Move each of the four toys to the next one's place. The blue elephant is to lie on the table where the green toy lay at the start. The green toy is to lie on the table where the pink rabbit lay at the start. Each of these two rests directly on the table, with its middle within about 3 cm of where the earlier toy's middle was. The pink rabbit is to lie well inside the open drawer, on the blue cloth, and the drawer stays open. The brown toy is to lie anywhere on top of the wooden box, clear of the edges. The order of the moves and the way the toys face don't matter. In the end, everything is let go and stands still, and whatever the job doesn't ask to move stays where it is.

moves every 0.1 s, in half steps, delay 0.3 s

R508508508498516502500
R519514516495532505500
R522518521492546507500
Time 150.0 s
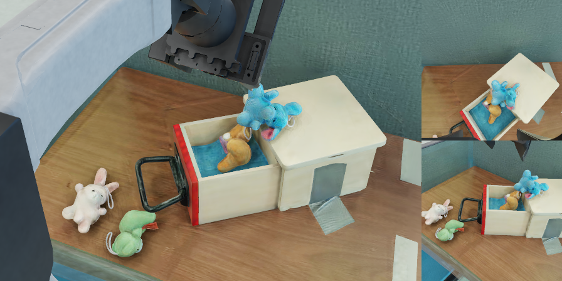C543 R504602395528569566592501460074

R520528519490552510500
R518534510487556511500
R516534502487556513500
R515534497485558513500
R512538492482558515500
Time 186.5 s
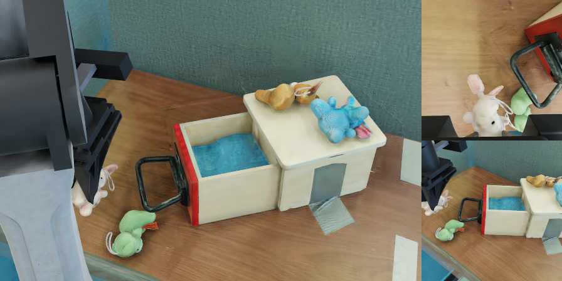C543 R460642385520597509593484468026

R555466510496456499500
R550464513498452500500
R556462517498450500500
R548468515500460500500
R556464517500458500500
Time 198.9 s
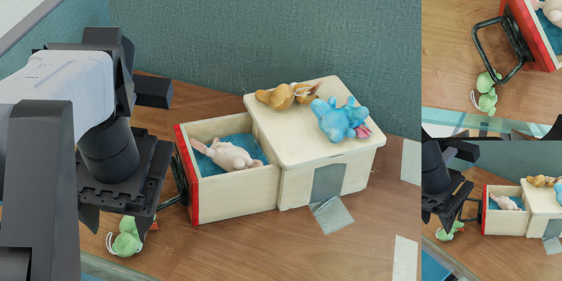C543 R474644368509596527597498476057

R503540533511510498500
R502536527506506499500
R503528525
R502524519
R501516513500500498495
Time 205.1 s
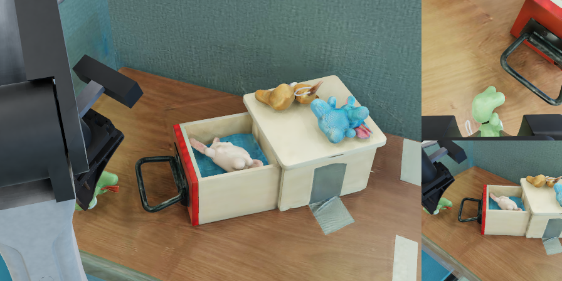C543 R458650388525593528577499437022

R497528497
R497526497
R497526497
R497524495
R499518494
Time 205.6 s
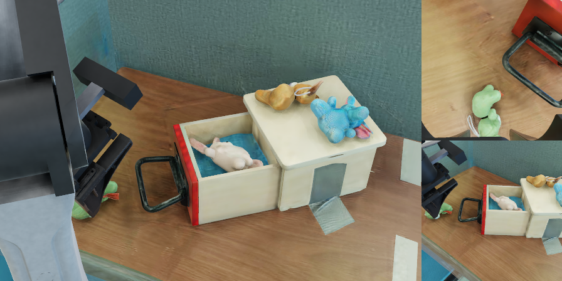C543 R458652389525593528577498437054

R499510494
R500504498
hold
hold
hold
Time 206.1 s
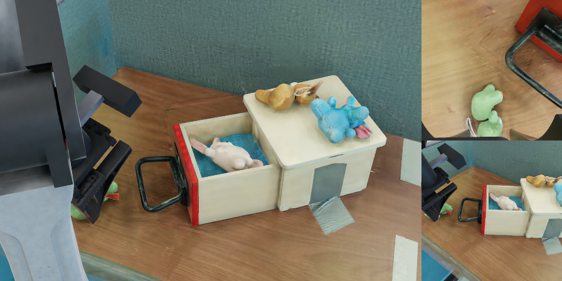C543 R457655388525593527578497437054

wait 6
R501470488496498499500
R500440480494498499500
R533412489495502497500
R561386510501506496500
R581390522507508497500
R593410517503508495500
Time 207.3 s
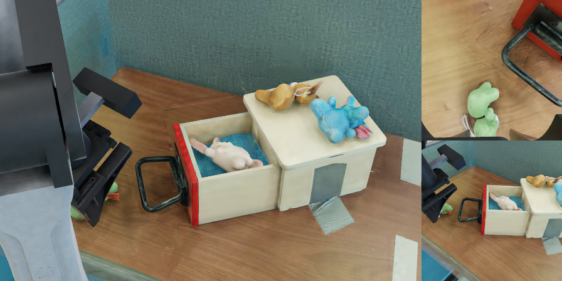C543 R458652386526594523578494438054

R587430505499504494500
R581438504497504495500
R582436510499504496500
R583434514501504496500
R583438512501504496500
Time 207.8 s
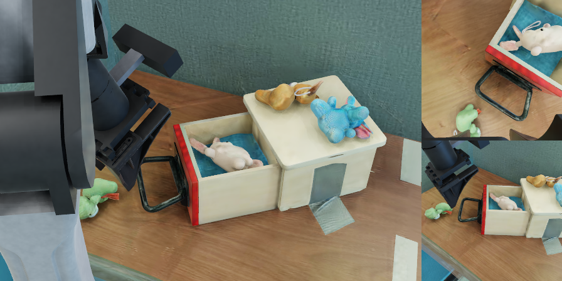C543 R474639391530592523572494431054

R582446510499504496500
R580452508497504497500
R580456508497504497500
R582456508497506497500
R580454508496506499500
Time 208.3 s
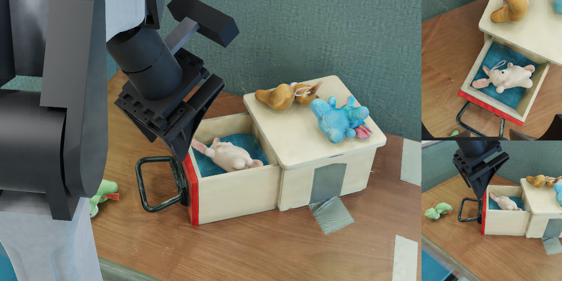C543 R491630395535591523566493425054

R582454510496506499521
R580456508496506499521
R579458505496504499510
R577460505496504499500
R579460505496506501500
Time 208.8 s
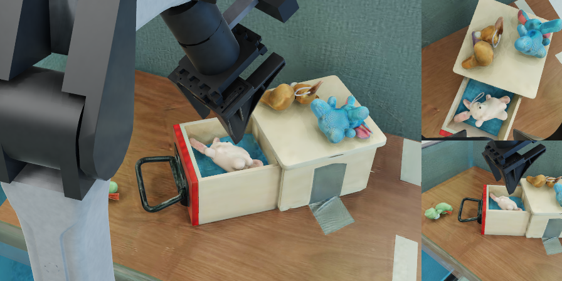C543 R509624399540589520559491420076

R577460505496506501500
R575462504496506501500
R564466500496504501500
R551470499496504501500
R540474495
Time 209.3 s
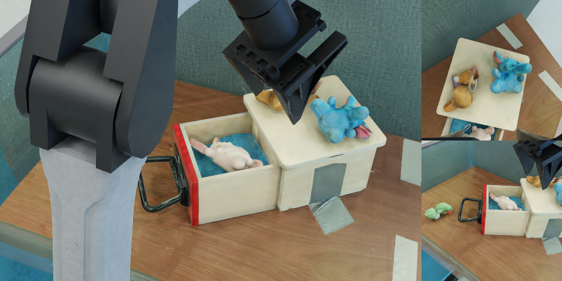C543 R526619402544588517553490416074

R528478492
R525480491497500503500
R523480491
R520480494
R518482494
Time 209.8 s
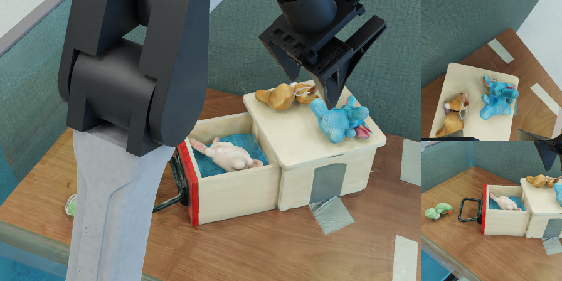C543 R535616404545588515550489414074

R515482495
R515484495499498504500
R515484495
R510486492
R506486491
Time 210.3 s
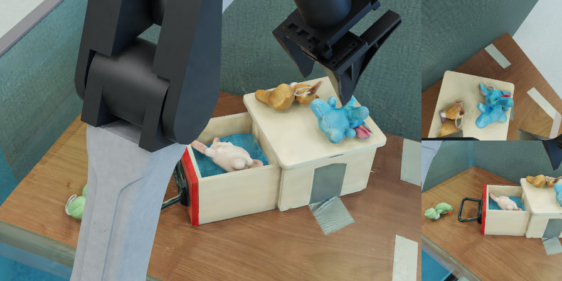C543 R539615405546587515549488414074

R502486492
R499488494
R499488494
R499488494
R499490494
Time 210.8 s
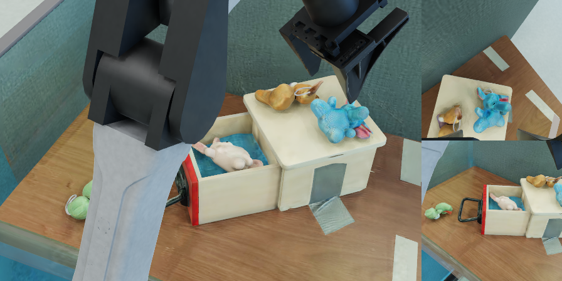C543 R541614405546587514549488414074

R499494496
R497500497
hold
hold
hold
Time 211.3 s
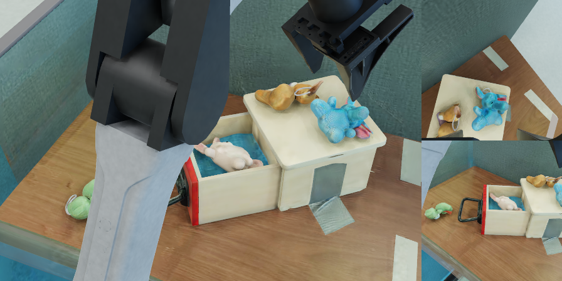C543 R541613404545588514550489414074

hold
R512520509504500499500
R525538516506498499500
R531554515508498500500
R535566516508498502500
R531566515508498502500
R530562521508498500500
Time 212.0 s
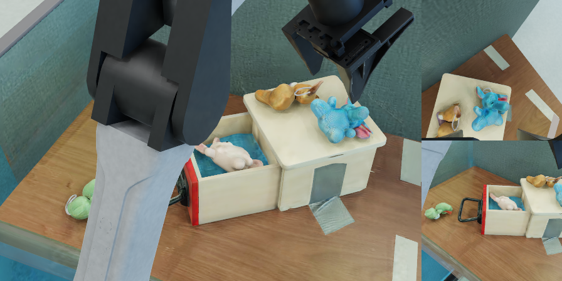C543 R542615404544589515551490414074

R524552520509498498500
R522544519507498497500
R519536516507500497500
R517532514505500497500
R512526511505500497495
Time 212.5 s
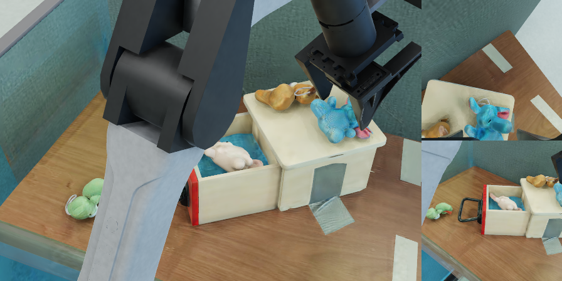C543 R546626404541590516551492415074

R508520508503500497495
R507518506503500497495
R507516506502500498495
R505516503502500498495
R505516503502500498495
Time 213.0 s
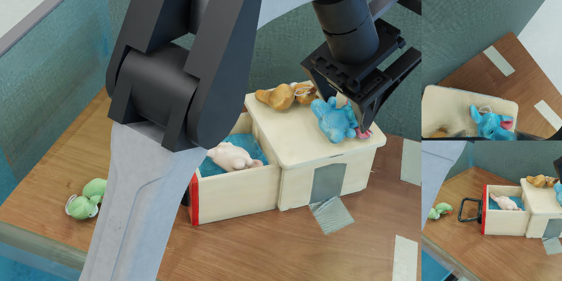C543 R547628406542589518551493415068

R505514503502500498495
R504506501500500498495
R502504500500500500495
R500504498500502500495
R498504498500502502495
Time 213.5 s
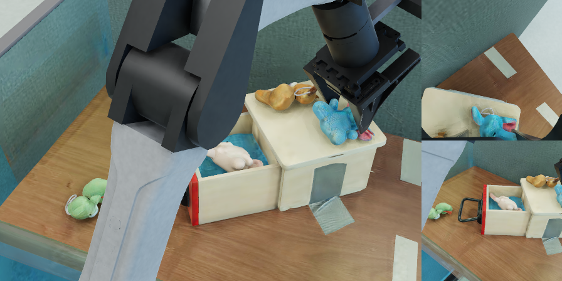C543 R548629407542589519552494415057

R482478488498502502508
R466450478
R450444475
R441440472
R441440472
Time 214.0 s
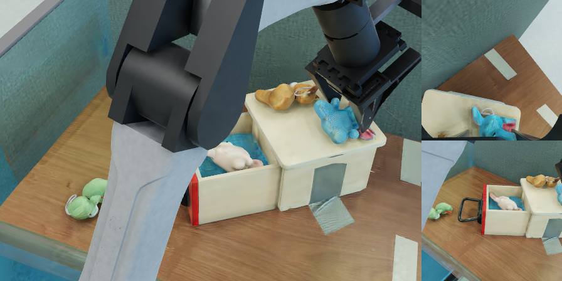C543 R548629407543588519552494415056

R445440482
R452446483
R460450485
R463454482
R465452484
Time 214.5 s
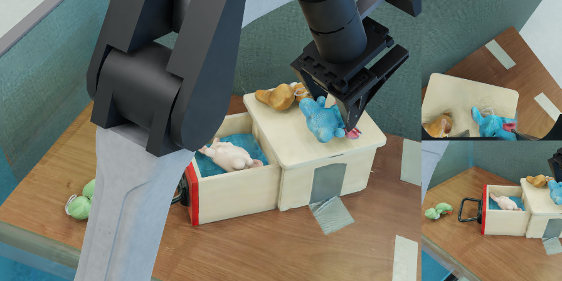C543 R542625404540590518552494415056

R465452482
R469450485503504495500
R475454484501504494500
R481456485501504494500
R484458488501504494500
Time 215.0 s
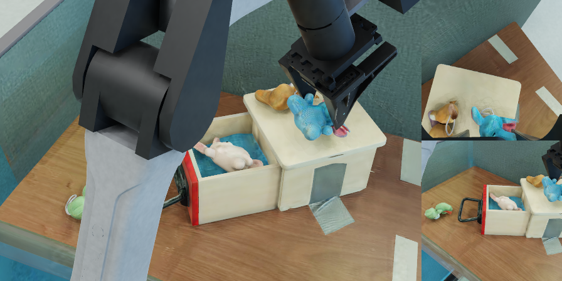C543 R538624403540590518552494415056

R484460488501504494500
R484460488501504494500
R484460488501504494500
R488462489501502494500
R493474492
R499490496
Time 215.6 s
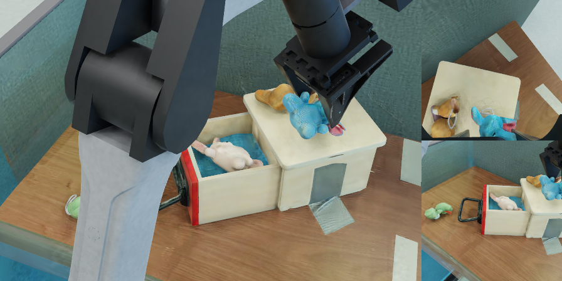C543 R536622402540590518552494415056

hold
hold
R503500505
R503500505
R503500505
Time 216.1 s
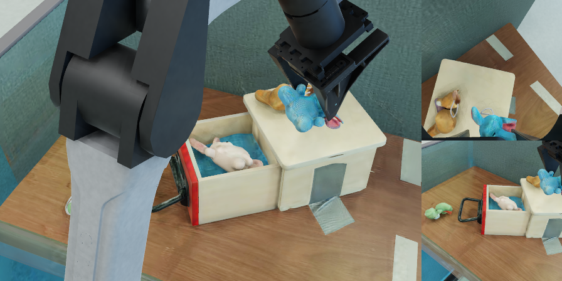C543 R535618400542589518551493414056

R503500505
R503500505
R501500504
R501500504
R501500504
R478492497502502500500
R455482490
R429490480
R411498466500504500500
R407512457500506500500
R415522459500508500500
R420528462500510500500
R423528469502510498500
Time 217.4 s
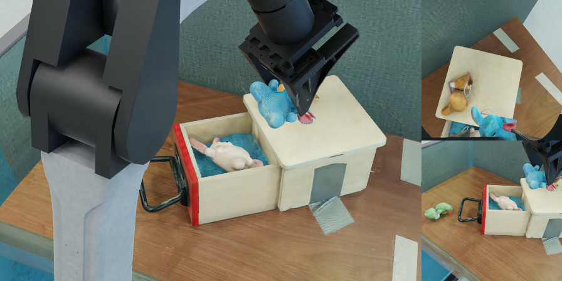C543 R522616399542589520553494415056

R451520479503510497500
R451520481505510497500
R448522478505510497500
R433530471505508497500
R449522480505506497500
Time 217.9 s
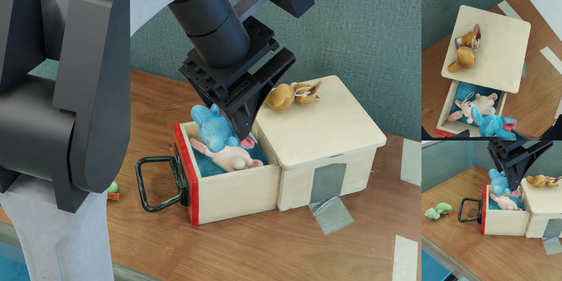C543 R507620393541589518552493415056

R451524483507508497500
R447528480507510497500
R435536471505510497500
R424540475504506499500
R428544476506508499500
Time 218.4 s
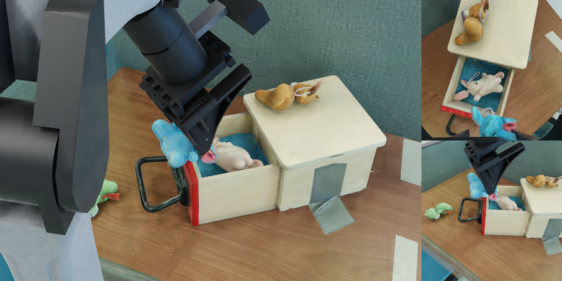C543 R495624389542589517551492414056

R432548475506510499500
R437556478506510499500
R444564483508508500500
R459558491508508500500
R474560496508508500500
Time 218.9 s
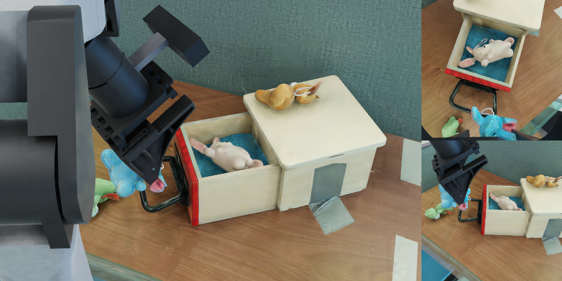C543 R478632383542589517553491416056

R485562505508506500500
R493572505506506499500
R497574503
R501564504
R505552503
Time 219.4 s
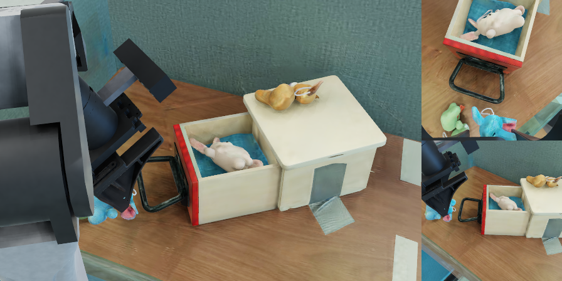C543 R471641381542589518552493415056

R510544502504500499500
R513542497
R511536494
R514534493
R520532492497500497500
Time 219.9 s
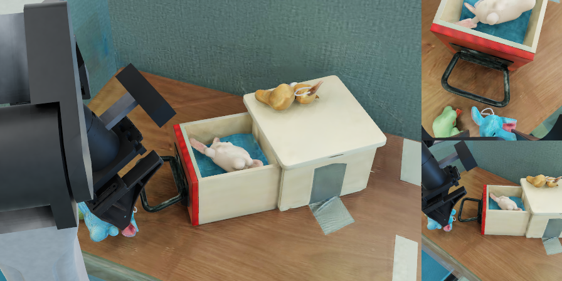C543 R471649382542589520552495414056

R525532489495500497500
R526530485495500497500
R524530485495500497500
R520528486495500497500
R515524487
